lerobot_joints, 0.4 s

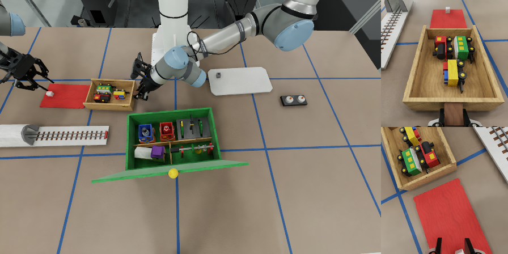R joints 50 -111 111 -48 131 -8, 308 -551 98, -6 19 -98, 89 -44 -14, 38. L joints -18 -144 -62 -149 -110 5, 321 -185 37, -5 -64 -76, -100 7 0, 27. Camera 804 7 707, -41 7 -91, 6 100 5
{"right_j1.pos": 49.7, "right_j2.pos": -111.2, "right_j3.pos": 110.6, "right_j4.pos": -48.3, "right_j5.pos": 130.8, "right_j6.pos": -7.8, "right_grip.pos": 43, "left_j1.pos": -18.1, "left_j2.pos": -144.4, "left_j3.pos": -61.9, "left_j4.pos": -149.2, "left_j5.pos": -109.9, "left_j6.pos": 4.9, "left_grip.pos": 31}

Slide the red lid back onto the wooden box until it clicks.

{"right_j1.pos": 51.9, "right_j2.pos": -114.4, "right_j3.pos": 105.6, "right_j4.pos": -34.7, "right_j5.pos": 132.1, "right_j6.pos": -16.4, "right_grip.pos": 44, "left_j1.pos": -18.1, "left_j2.pos": -144.4, "left_j3.pos": -61.9, "left_j4.pos": -149.2, "left_j5.pos": -109.9, "left_j6.pos": 4.9, "left_grip.pos": 0}
